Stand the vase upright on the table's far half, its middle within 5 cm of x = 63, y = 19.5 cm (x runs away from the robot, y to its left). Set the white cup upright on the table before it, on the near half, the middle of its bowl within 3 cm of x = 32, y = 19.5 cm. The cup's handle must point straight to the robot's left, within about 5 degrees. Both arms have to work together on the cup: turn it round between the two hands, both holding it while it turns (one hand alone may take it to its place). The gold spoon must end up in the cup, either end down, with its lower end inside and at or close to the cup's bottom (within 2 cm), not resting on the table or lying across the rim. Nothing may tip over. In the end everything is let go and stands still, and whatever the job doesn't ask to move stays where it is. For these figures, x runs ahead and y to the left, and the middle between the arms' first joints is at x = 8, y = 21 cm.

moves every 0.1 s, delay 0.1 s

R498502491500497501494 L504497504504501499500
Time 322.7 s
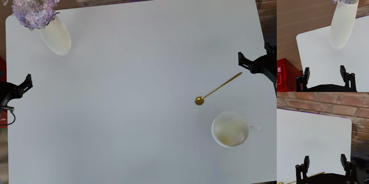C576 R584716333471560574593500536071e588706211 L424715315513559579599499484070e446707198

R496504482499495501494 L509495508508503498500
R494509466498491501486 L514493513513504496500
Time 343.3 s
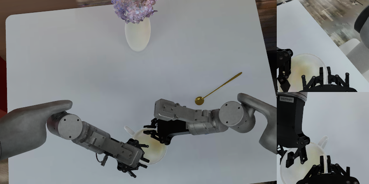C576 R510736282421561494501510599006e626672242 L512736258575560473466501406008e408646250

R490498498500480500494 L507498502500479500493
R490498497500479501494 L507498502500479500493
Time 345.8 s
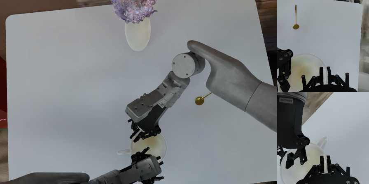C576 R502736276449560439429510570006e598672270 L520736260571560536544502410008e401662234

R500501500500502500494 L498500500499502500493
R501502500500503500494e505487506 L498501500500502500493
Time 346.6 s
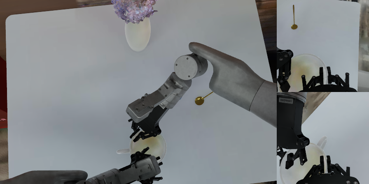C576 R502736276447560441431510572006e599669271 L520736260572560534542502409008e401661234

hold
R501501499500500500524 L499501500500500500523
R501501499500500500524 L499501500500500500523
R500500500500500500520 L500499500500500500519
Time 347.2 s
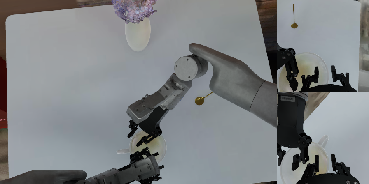C576 R503737276447561441431510572028e600669271 L519737260572560534542502409029e401661234

R498498501 L502498500
L502498500
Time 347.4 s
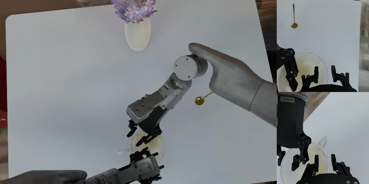C576 R503736276447561441431510572029e599669272 L519737260572561534542502409029e401661234

R500492501501498503500 L502489500500500497500
R500485501501496506500 L501480501500500496500
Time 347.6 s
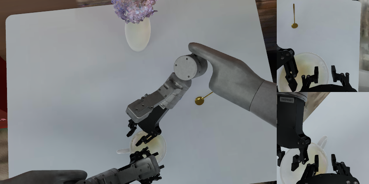C576 R502736276447561440430510571029e599669272 L520736260572560534542502409029e401660234

R505478505503496507500 L492477505501499496500
R510476508504496506500e511479505 L486476508501499495500
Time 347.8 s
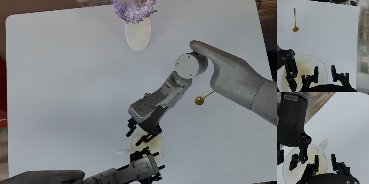C576 R503731276446558439427504569029e601667272 L519731261574557535542500409029e398657231

R526482515506500499500e520471503 L469482512501500496500
R540491522508504491500 L456487515502501496500
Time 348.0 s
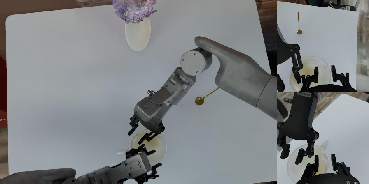C576 R505728277446558440426502568029e603664272 L516727262576555534541499409029e396654228

R550494526508506488500 L448491519503500497500
R555495527509507487500 L446492519502500498500
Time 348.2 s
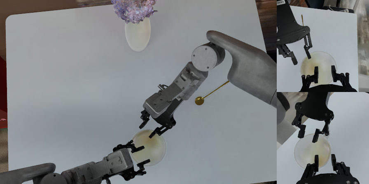C576 R514727282448565445429503570029e608659271 L507724264579552534540499408029e392648220

R556497530509507487500 L446491519502500498500e492484458
R555499532509506488500e522472490 L446491520503500497500e495488463
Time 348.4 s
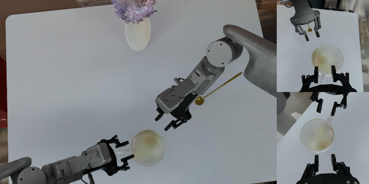C576 R525726287453573451432505574029e614654269 L497722268580550533539499408029e389644211

R553504534510505489500e516475493 L448492518502500497500
R552506538511505489500 L450493517501500498500
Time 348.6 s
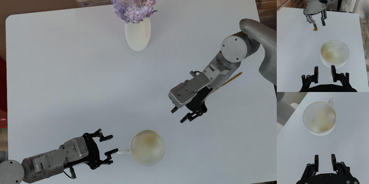C576 R538727295459581459436506577029e619648267 L484720271582546533538499407029e388641204

R549509540510505490500 L461493515502500498500
R548512539509504491500 L470495512
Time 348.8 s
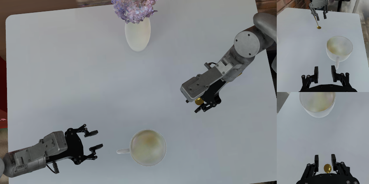C576 R548729302464587467439505579029e620646265 L476718275583544533537499407029e388640201

R547515539509503491500 L485498506
R547516539509503491500 L494499504
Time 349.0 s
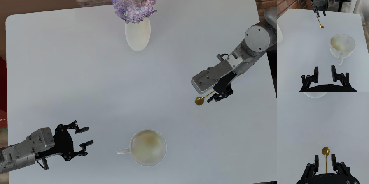C576 R558732310469591473441504580029e621645265 L472718276583544533538499407029e388640200

R542514536509503492500e498492503
R537513533508503493500e497491504
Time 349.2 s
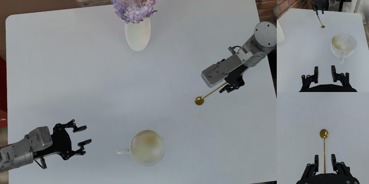C576 R564734315473593478442503582029e621644265 L472718276583544534538500407029e388640200

R528508526506502494500
R520506519505502496500
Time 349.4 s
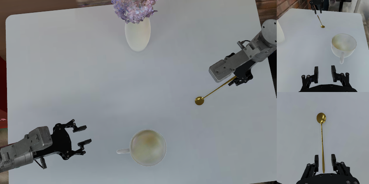C576 R572737321477596483444501583029e620643266 L472718276583544534538500407029e388640200

R509503509503500498500
R504501503
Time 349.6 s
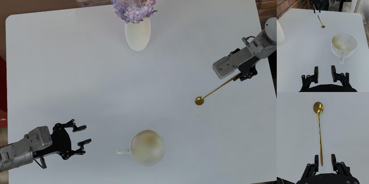C576 R575738324479597486445500583029e620643266 L472718276583544534538500407029e388640200

hold
hold
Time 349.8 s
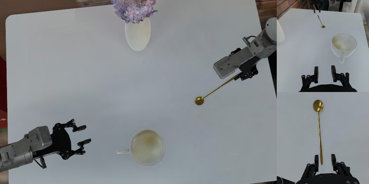C576 R575738325479597486444500583029e620643266 L472718276583544534538500407029e388640200

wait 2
R497507496500500500495
R494515491500500500495
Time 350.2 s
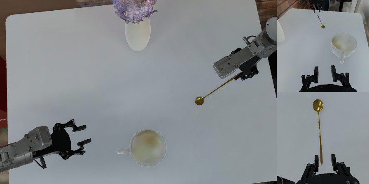C576 R575738325479597487445499583028e620643266 L472718276583544534538500407029e388640200

R491521486499500500490
R491523484499499500492
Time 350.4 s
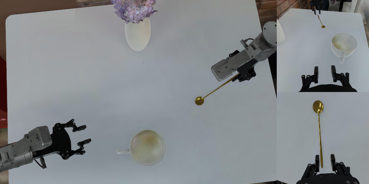C576 R574741323479597487445499583024e620644266 L472718276583544534538500407029e388640200

R494521489499499500494
R497517493
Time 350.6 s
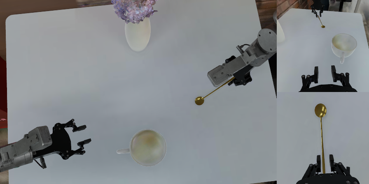C576 R572746320479597486444500583018e619646266 L472718276583544534538500407029e388640200

R499512498
R500510499e496498504
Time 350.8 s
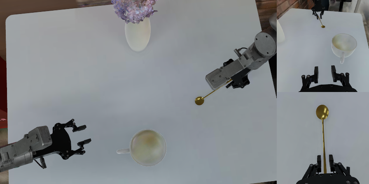C576 R572749320479597486444500583018e619646267 L472718276583544534538500407029e388640200

R500507499500500500482e497496504
R500505499500500500483
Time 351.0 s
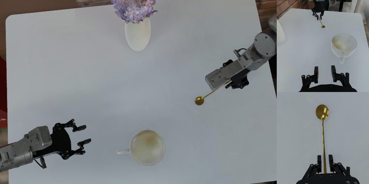C576 R572749320479597486444500583013e618646267 L472718276583544534538500407029e388640200

R501504498500500500491
R501503498500500500495
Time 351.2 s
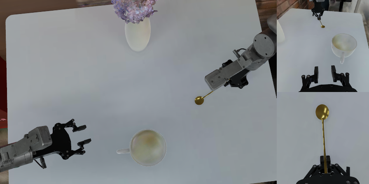C576 R572750320479597486444500583005e618646268 L472718276583544534538500407029e388640200

R501503498500500499495
R501503498500500499495
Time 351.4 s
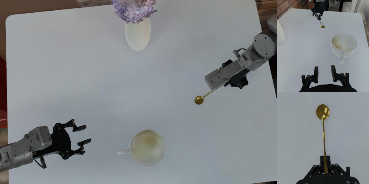C576 R572750320479597486444500583005e618646268 L472718276583544534538500407029e388640200

R501497498
R501490498
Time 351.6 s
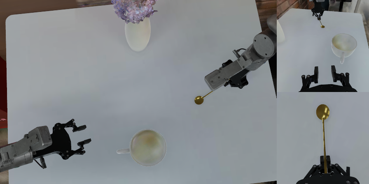C576 R572750320479597486444500583005e618645268 L472718276583544534538500407030e388640200

R501482499
R500477501
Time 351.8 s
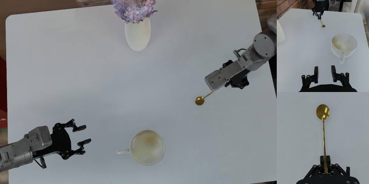C576 R572747319480597486444501583005e619644267 L472718276583544534538500407030e388640200

R500478501
R500480501
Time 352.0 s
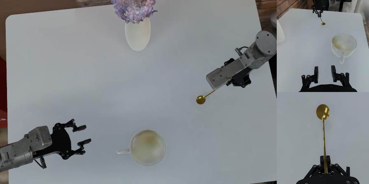C576 R572743320480597486444501583005e620643266 L472718276583544534538500407030e388640200

R500488501
R499495501
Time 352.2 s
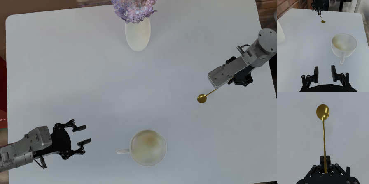C576 R572740320480597486444500583005e621641266 L472718276583544534538500407030e388640200

hold
hold
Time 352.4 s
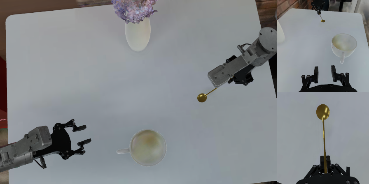C576 R572740320480597486444500583005e621641266 L472718276583544534538500407030e388640200

R494493498501498500495
R489487495502496499495
R477478491504491498495
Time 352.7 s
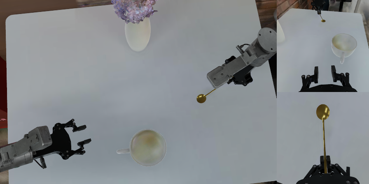C576 R571738319481597486442500582005e621640265 L472718276583544534538500407030e388640200

R469472488506488497495
R457473484508483496495
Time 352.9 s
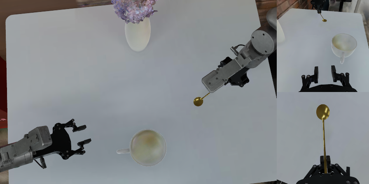C576 R566734317484598488437499578005e621638265 L472718276583544534538500407030e388640200

R450476481510479495495
R444478478510478494495e477480519
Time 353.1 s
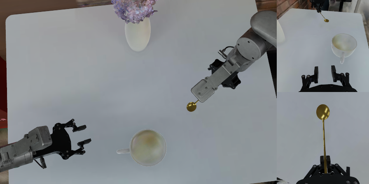C576 R558729314489599492428497569005e620636267 L472718276583544534538500407030e388640200

R444479478510478494495e470478523
R444479479510477494495
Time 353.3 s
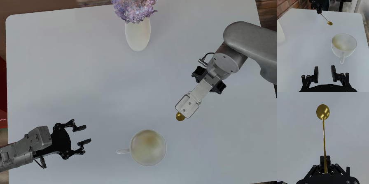C576 R547725310494600498419496558005e615632271 L472718276583544534538500407030e388640200

R445480478510477494495
R446482477511478493495
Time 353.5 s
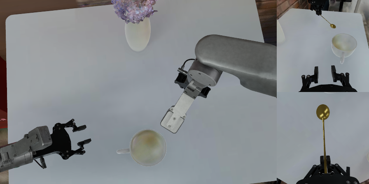C576 R536721306498600504410497544005e608629275 L472718276583544534538500407030e388640200

R447483477511478494495e447473519
R459492478513481495495e451472513
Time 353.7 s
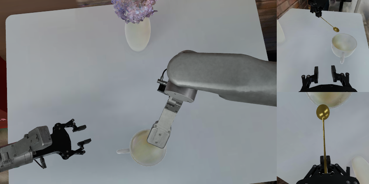C576 R526718301502599511405498531005e599625279 L472718276583544534538500407030e388640200

R472499482516485495495
R485503485512490497495
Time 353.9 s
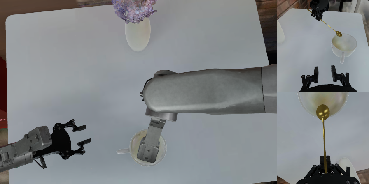C576 R518716298503597522402499519005e590620282 L472718276583544534538500407030e388640200

R491504488507494499495
R497503494504497499495e483483498
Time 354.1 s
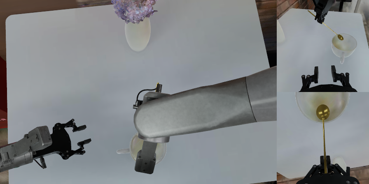C576 R515717295504595531401499513005e585618283 L472718276583544534538500407030e388640200

R498502495502498499495e483480497
R498500499504497499495
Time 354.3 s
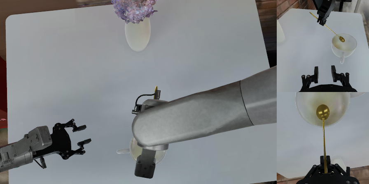C576 R515718294504595532401500512005e582615283 L472718276583544534538500407030e388640200

R497502496505497500495
R496508490508496499495
